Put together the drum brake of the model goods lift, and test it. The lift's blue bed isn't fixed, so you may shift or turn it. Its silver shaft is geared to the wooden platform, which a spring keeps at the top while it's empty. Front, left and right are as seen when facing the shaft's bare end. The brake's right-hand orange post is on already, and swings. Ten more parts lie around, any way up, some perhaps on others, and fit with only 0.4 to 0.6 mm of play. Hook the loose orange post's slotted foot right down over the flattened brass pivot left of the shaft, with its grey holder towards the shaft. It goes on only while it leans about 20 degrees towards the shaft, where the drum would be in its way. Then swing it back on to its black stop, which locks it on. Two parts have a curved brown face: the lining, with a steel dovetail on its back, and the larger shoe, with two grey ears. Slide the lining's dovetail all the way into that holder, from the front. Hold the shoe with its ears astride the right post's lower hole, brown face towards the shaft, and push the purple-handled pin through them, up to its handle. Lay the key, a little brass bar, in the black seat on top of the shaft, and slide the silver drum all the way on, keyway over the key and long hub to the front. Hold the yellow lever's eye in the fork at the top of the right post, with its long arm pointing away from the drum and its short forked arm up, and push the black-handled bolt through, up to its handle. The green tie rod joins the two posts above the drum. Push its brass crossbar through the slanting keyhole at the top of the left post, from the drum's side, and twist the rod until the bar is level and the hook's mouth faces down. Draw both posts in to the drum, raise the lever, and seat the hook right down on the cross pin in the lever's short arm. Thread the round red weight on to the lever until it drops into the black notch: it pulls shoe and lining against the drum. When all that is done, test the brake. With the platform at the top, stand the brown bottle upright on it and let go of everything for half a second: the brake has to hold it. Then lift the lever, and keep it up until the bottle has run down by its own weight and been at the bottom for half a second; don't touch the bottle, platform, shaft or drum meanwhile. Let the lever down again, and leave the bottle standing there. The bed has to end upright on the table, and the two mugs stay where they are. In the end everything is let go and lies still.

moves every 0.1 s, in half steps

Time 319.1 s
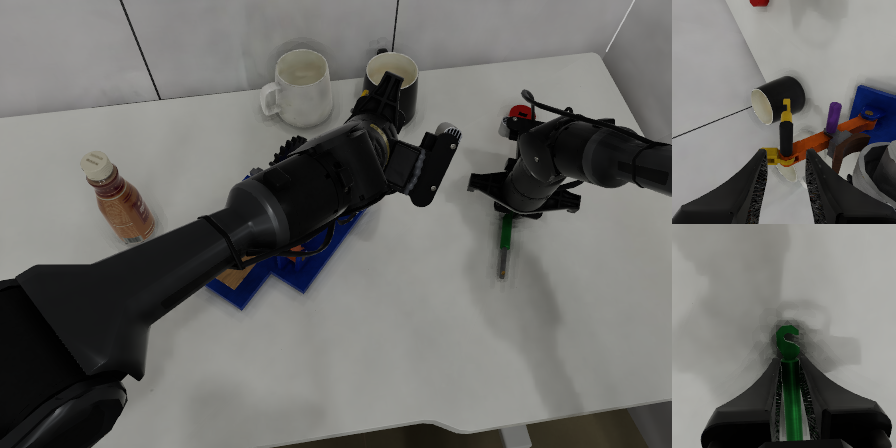C560 R568669352506597525597501476013 L514625356518566573463574443028

R498466496
R498450496
R494436502504498502490
R492450506506498504490
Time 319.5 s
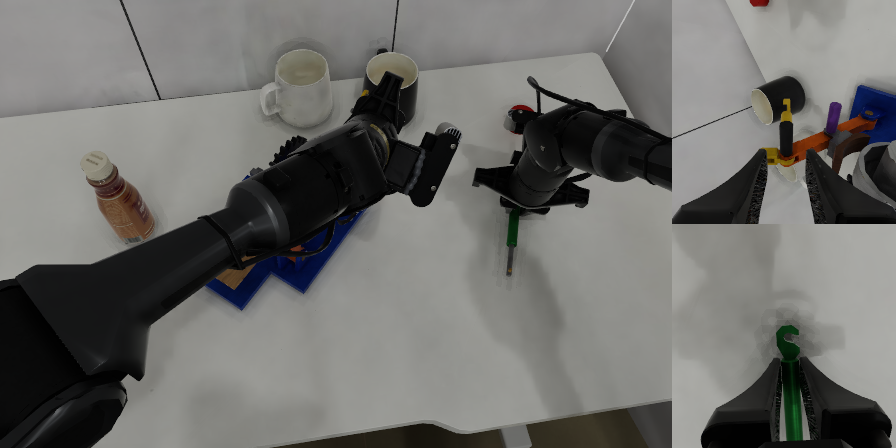C560 R569664351507597524597499476013 L514625356518566573463574443028

R494468506504498504490
R494484506
R494488504
R496488504
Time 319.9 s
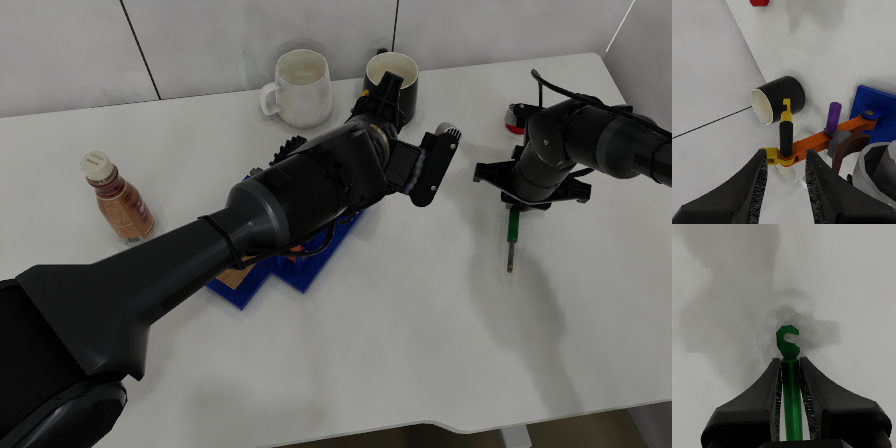C560 R568662351506597524597500476013 L514625356518566573463574443028

R496488506
R496490504
R498492504
R500496502
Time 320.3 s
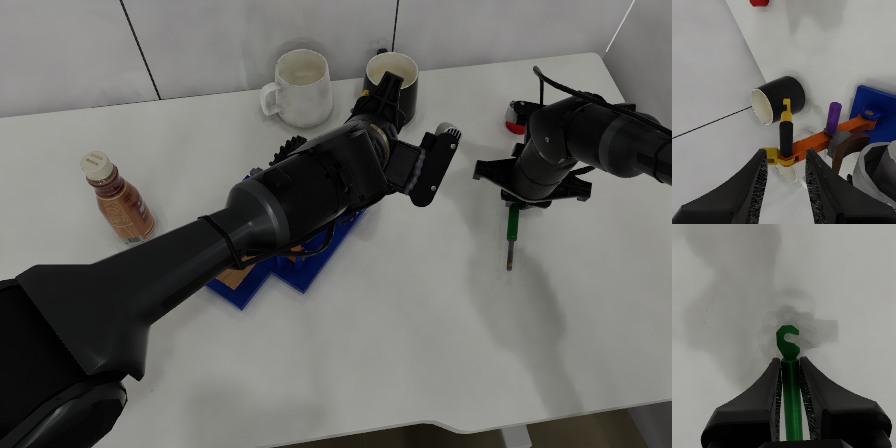C560 R568661352505597525597501477013 L514625356518566573463574443028

hold
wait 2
R483488479510500507490 L492494492496498496500
R464478458517502513490 L485486481495494490500
R453474445521502517490 L481482477493492488500
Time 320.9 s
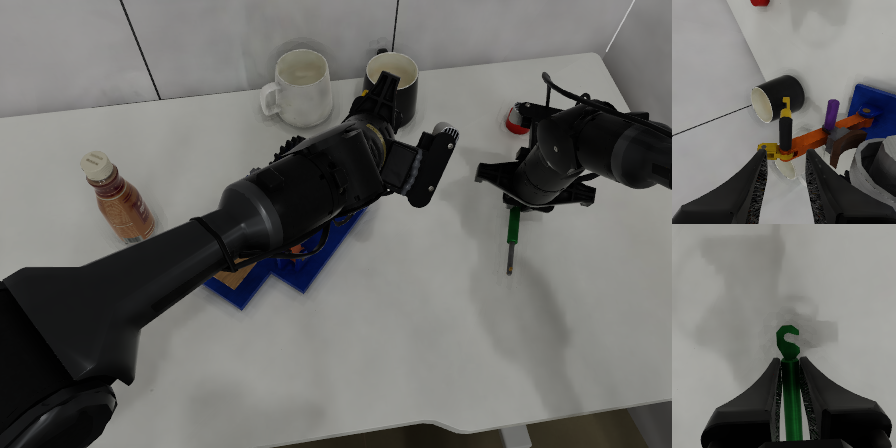C560 R566658348502595530597505476013 L513623355519566573464574442028

R441476443525502523490 L479478473491490483500
R437476440527502527490 L478480471491488481500
R448482453521504525490 L479484475491490483500
R446480455523504527490 L477484473491488481500
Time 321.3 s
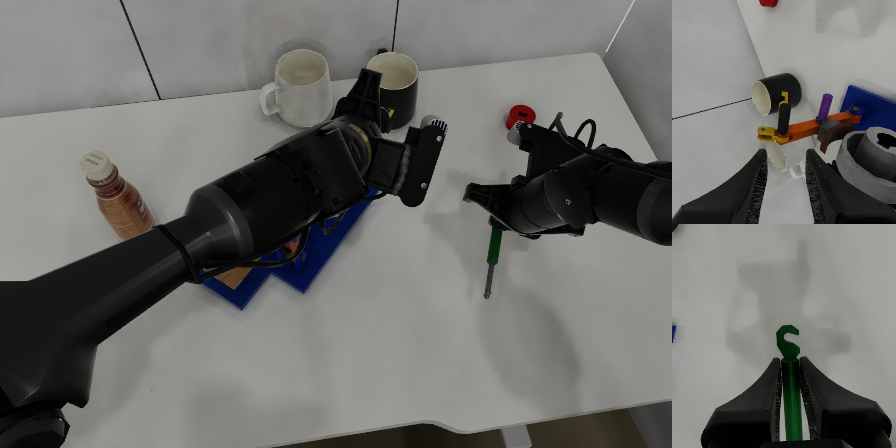C560 R558653339491590542595521477013 L510619351520567572473574438028

R440476455526504531490 L476482469489486481500
R436470454528504538490 L472480464487484477500
R432468458528502540490 L470480462487484477500
R434464468528502540490 L470482462487484477500
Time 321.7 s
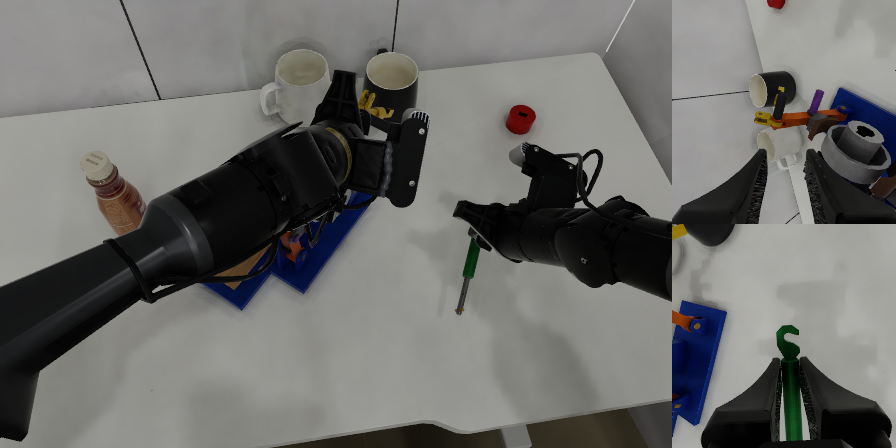C560 R548649332476580555589541480013 L506615345522568570486573433028

R433460474528502542490 L470486462487484477500
R435454480526502543490 L470488462487484477500
R435450484526502543490 L470488462487484477500
R435446488524500543490 L470488464487484477500
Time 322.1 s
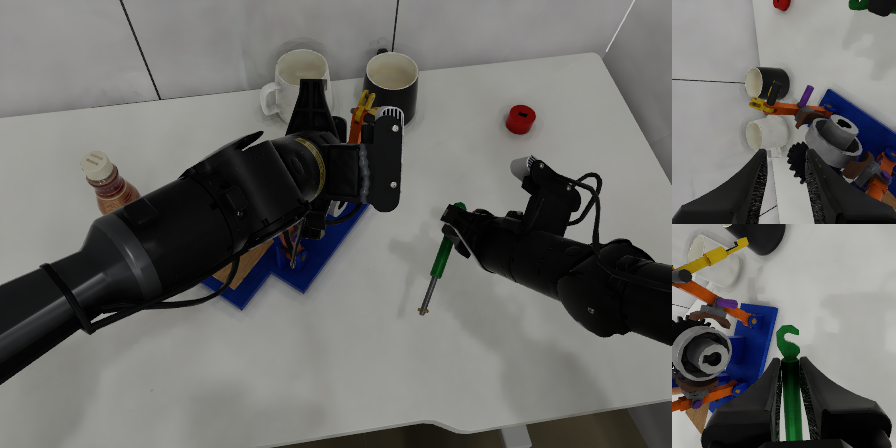C560 R539643329462566565578560484013 L501613339524569568497571429028

R434444492524498543490 L470490464485482475500
R434438496522498545490 L470492462485482475500
R434434498521498547490 L468492458483480473500
R432432500520496545490 L466494454484478471500
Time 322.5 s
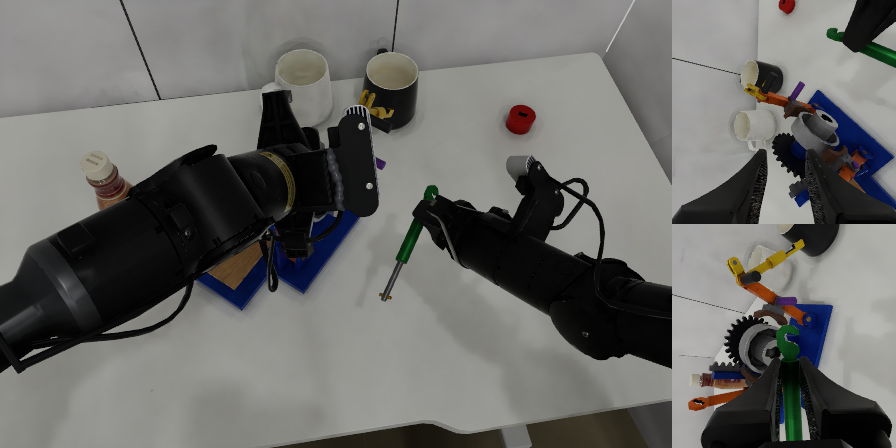C560 R527632329447544572560580495013 L496610331527570566514565425028

R434430502520496545490 L465494452482478469500
R454454501512496533490 L474498467485482477500
R452452503512496533490 L476498467483482475500
R444444507512496535490 L474500461481478473500
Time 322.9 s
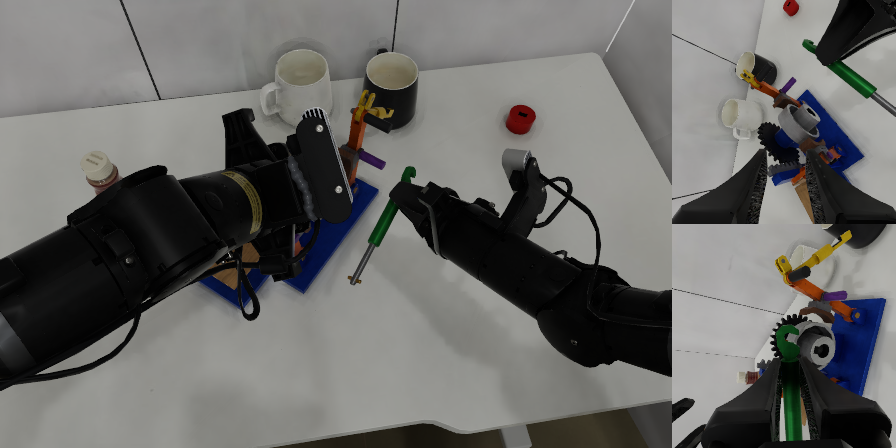C560 R519624330439528574545589502013 L492609324530571563530556423028

R450452505510496529490 L478502465483482477500
R450446507512496533490 L480502465481480475500
R446442507512494535490 L480502463482478471500
R452450505510494531490 L482504469483480475500
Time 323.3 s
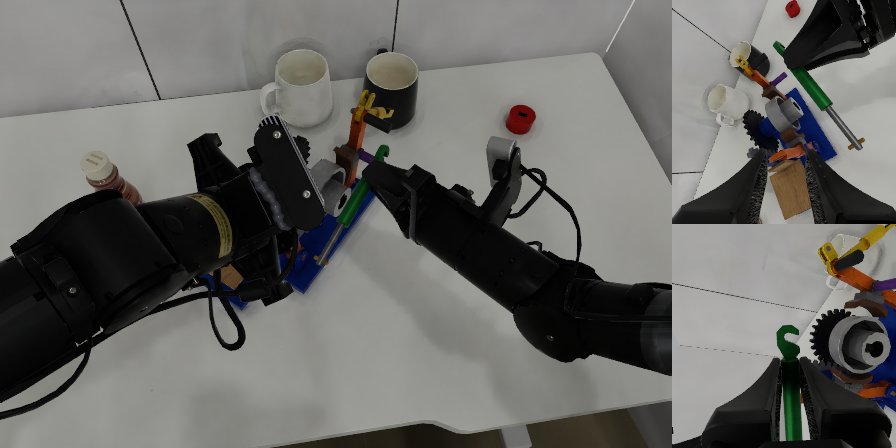C560 R512617331435516574532594508013 L489608319533572561542546422028

R468466502507496520490 L484502471481478473500
R484486499503498510490 L486502469478476469500
R490496499502498506490 L490502469474472465505
R492498500 L494502472472470462505
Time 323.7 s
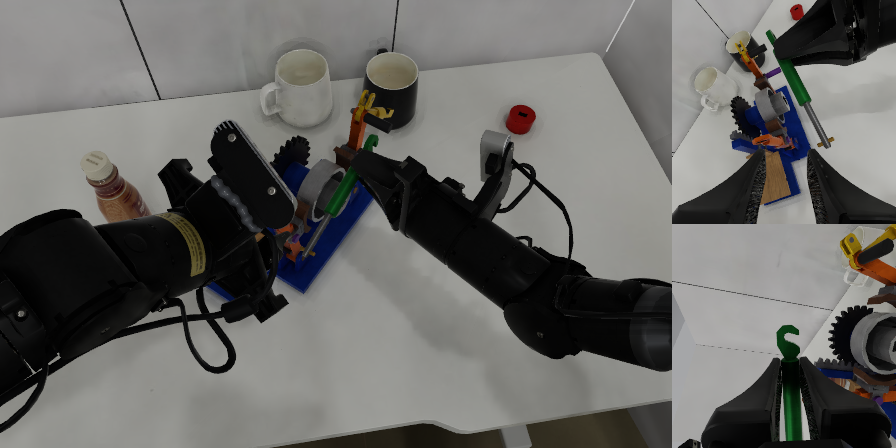C560 R509613332433509574525596510013 L486608313538573557560528425032

R492498500 L503502480472470464500
R492498500 L509500488472470464500
R494498500 L522498503472470464500
R494498498 L531494516472468464500
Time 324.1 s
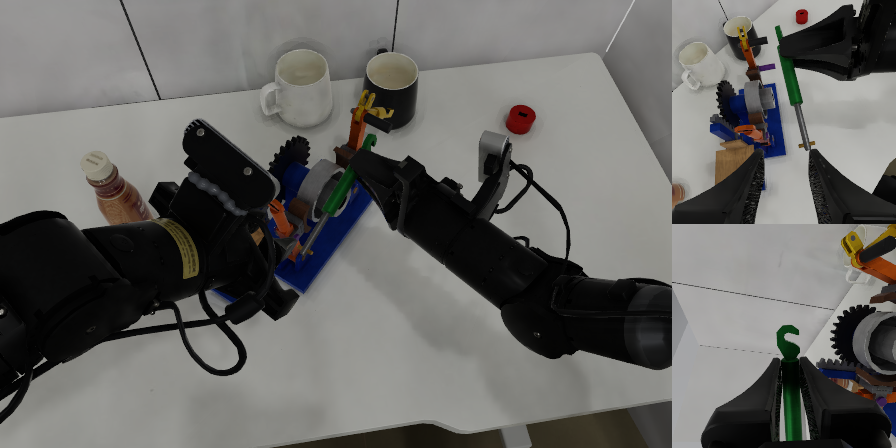C560 R508613332433508574523597511013 L488609310542573553575505434033

R496498498 L537492526478474471500
L534498530481480479500
L528500530487486485500
L525500525491490487500
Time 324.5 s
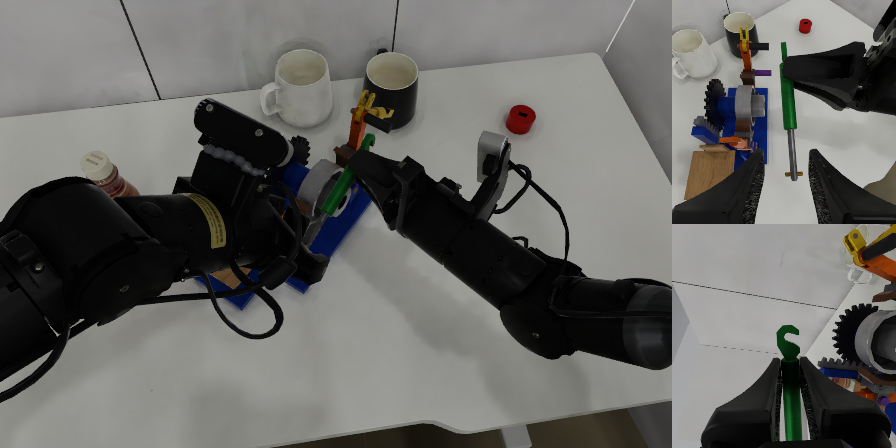C560 R508612332433507574523597511013 L493608314544574551581492442033

L519500521493492490500
L517500521492492492500
L517498521494492492500
L517498521494492492500
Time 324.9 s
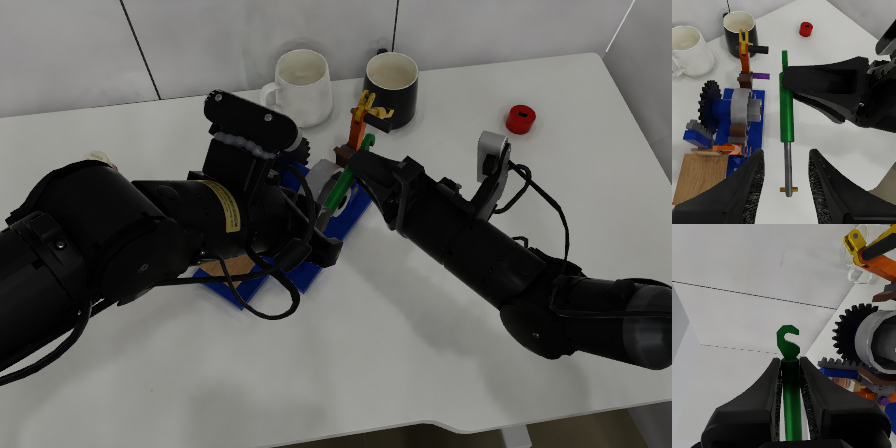C560 R508612332433507574523597511013 L495608316545574551583487445033

L517500519494492492500
L511500515494494494500
L507500512496496496500
L506500508
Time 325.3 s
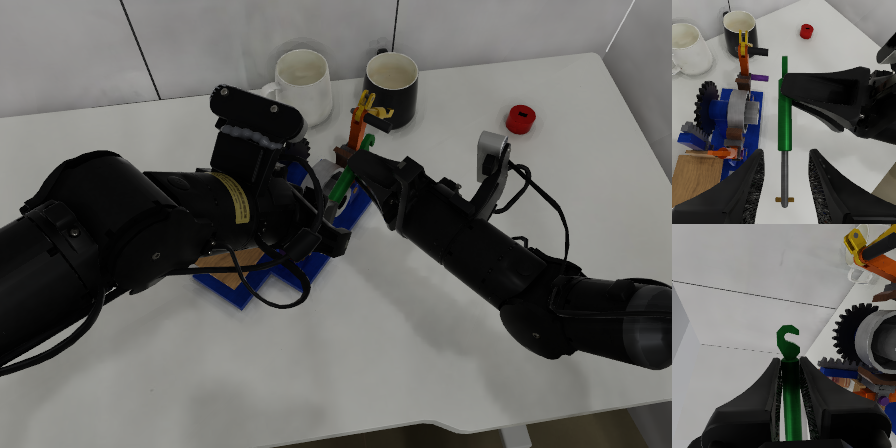C560 R508612332433507574523597511013 L496608317545574550583485447033

L504500508
L504500508
L504502508
L504500506
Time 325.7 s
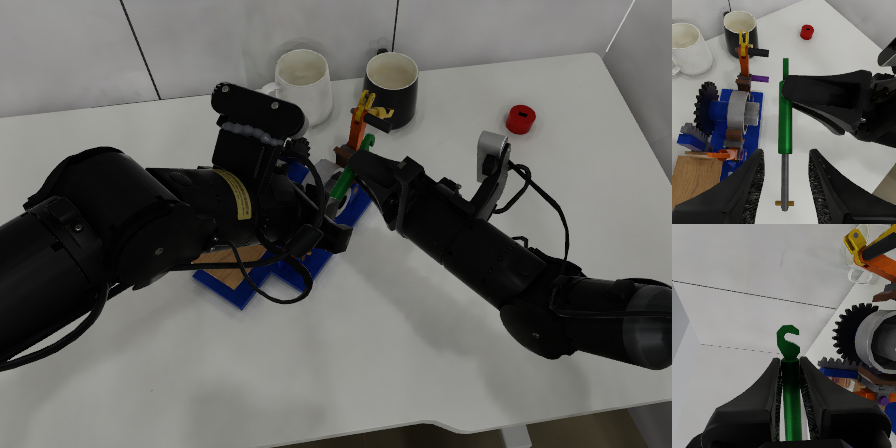C560 R508612332433507574523597511013 L497608318545574550584484448033

hold
hold
hold
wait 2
L508512508
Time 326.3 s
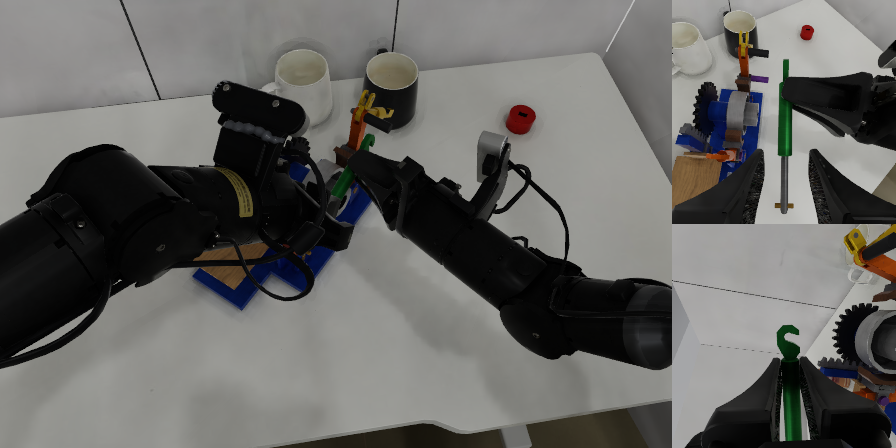C560 R508612332433507574523597511013 L497609318545574550584484448033

L511520517500502502500
L513520517
L513516517
L513510515
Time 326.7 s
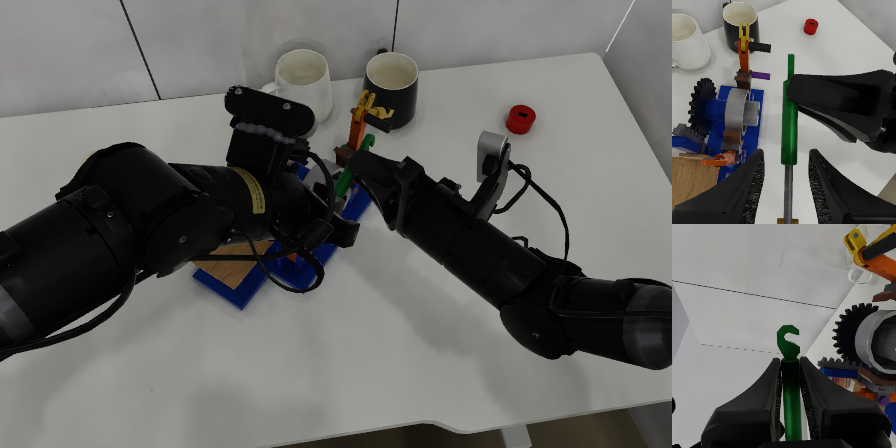C560 R508612332433507574523597511013 L498613320544575549584484449033

L513508515
L509504511
L509504511
L509506511
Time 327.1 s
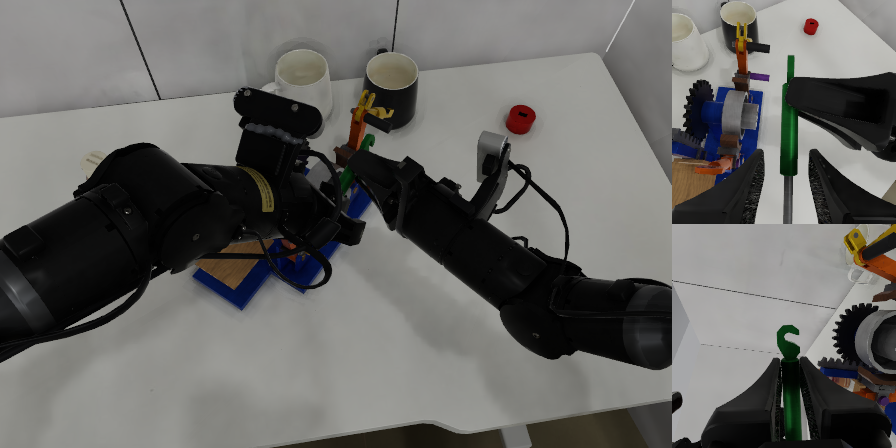C560 R508612332433507574523597511013 L499614322544575549584484449033

L511508513
L509508513
L508502508
L506498506
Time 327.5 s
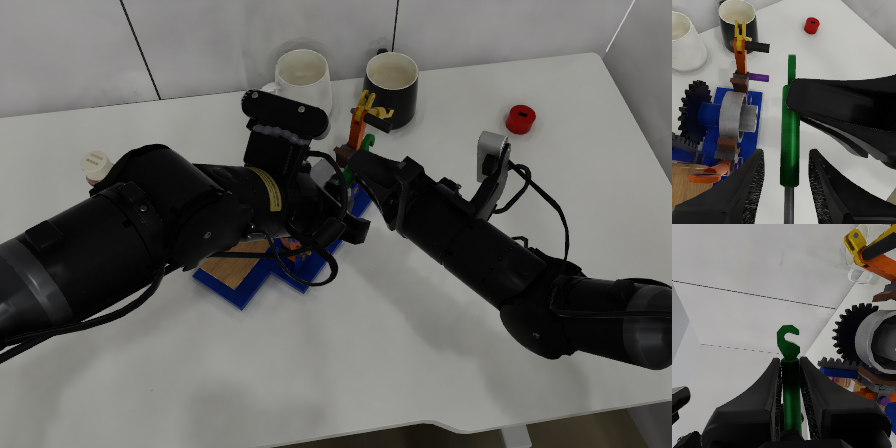C560 R508612332433507574523597511013 L500616323544575549584484449033

L504496504
L504494502
L502494502
L502496502
L502496502
hold
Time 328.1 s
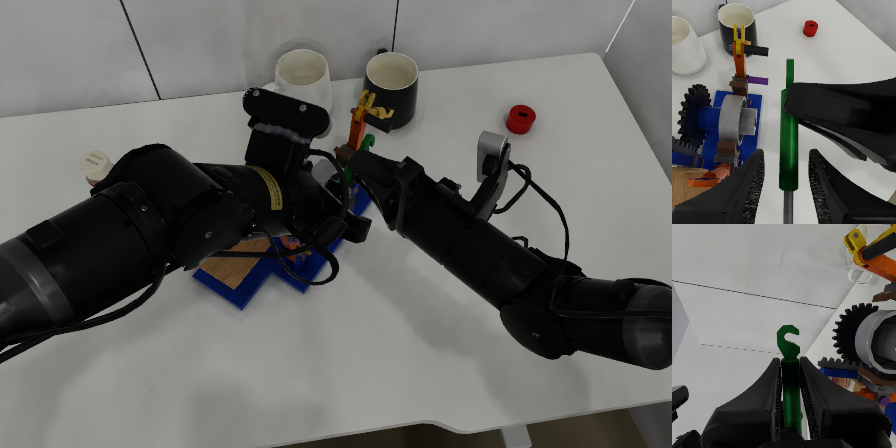C560 R508612332433507574523597511013 L501616323545574550584484448033

hold
hold
hold
L500500500500502500468
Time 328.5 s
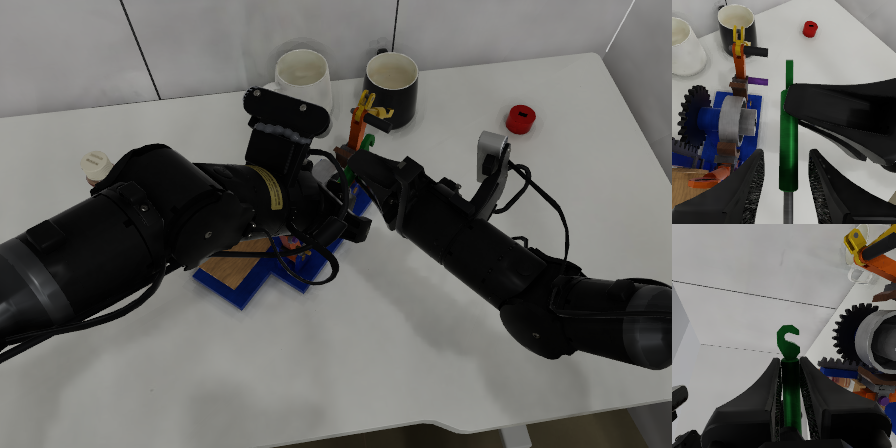C560 R508612332433507574523597511013 L501616324545574550584484448026

L500500500500502500468
L500500500500500500482
L500500500500500500488
L498500500500500500488
L498500500500500502488
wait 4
R500500500500500500516
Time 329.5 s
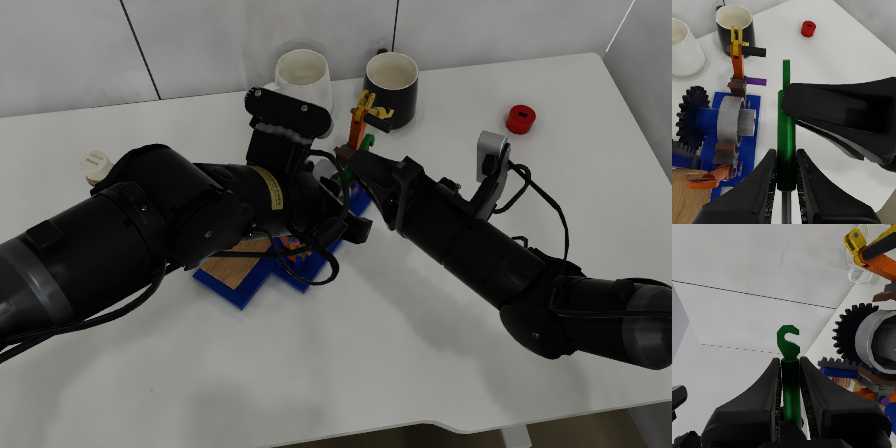C560 R508612332433507574523597511013 L501616323545574549583484447014

R500500500500500500516
R500500500500500500512
hold
hold
